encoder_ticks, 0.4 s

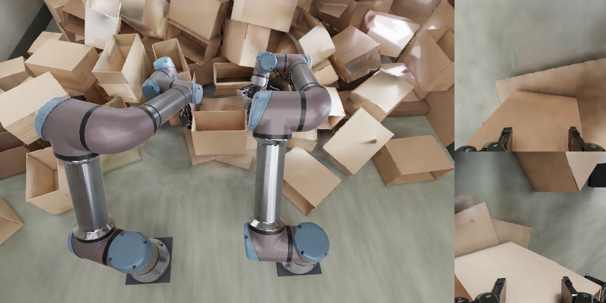R joints 84 -44 63 -64 -78 -92, 583 -149 197, -66 28 -69, -72 3 70, 60. L joints 71 -59 88 -108 -108 74, 594 132 196, -28 -24 -93, 96 -3 -28, 60. Camera -133 -23 1119, 52 -1 -86, -5 -100 -1
3007,1553,2760,1317,1158,1003,60,2858,1375,3052,819,817,2887,60

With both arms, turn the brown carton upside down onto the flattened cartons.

3006,1556,2762,1312,1159,1002,60,2859,1375,3055,817,813,2887,60
